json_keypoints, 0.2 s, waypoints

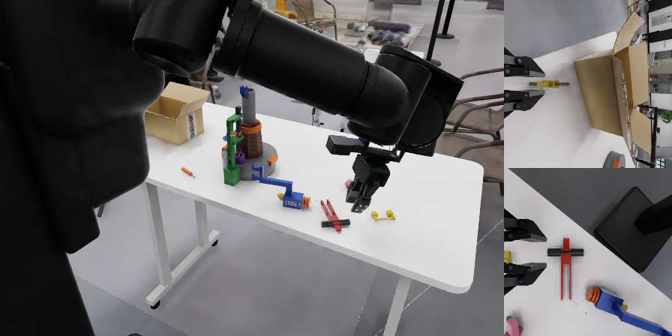R 417 -339 67, -17 19 -97, 75 66 0, 33. L 355 540 27, 78 -37 -50, -42 -91 0, 20. Camera -345 -555 631, 70 48 -52, 56 -83 -1
{"right": {"points": [437.2, -362.0, 183.5, 397.1, -356.7, 67.5, 436.4, -321.8, 67.4]}, "left": {"points": [261.3, 584.2, 87.1, 346.7, 522.0, 27.0, 363.5, 557.8, 26.8]}}

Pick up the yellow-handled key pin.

{"right": {"points": [437.2, -361.8, 183.6, 396.9, -356.8, 67.6, 436.7, -321.4, 67.5]}, "left": {"points": [267.6, 580.3, 82.4, 353.1, 518.2, 22.2, 369.8, 553.7, 22.0]}}
